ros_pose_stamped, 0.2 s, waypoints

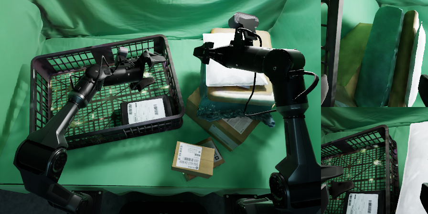R 408 -136 374, 58 50 -64, 24 -86 -45, 100. L 429 33 250, 42 -81 -41, 22 -35 91, 100. Camera 13 -10 886, 40 3 -92, 4 -100 -2
right_pose: {position: {x: 0.4083, y: -0.1360, z: 0.3739}, orientation: {x: -0.906, y: -0.034, z: -0.330, w: 0.263}}
right_gripper: {position: 0.0998}
left_pose: {position: {x: 0.4290, y: 0.0334, z: 0.2502}, orientation: {x: 0.813, y: 0.214, z: 0.119, w: 0.528}}
left_gripper: {position: 0.0998}

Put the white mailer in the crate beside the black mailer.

right_pose: {position: {x: 0.4268, y: -0.2072, z: 0.3785}, orientation: {x: -0.897, y: 0.018, z: -0.366, w: 0.246}}
left_pose: {position: {x: 0.4500, y: -0.0142, z: 0.2746}, orientation: {x: 0.801, y: 0.205, z: 0.123, w: 0.549}}
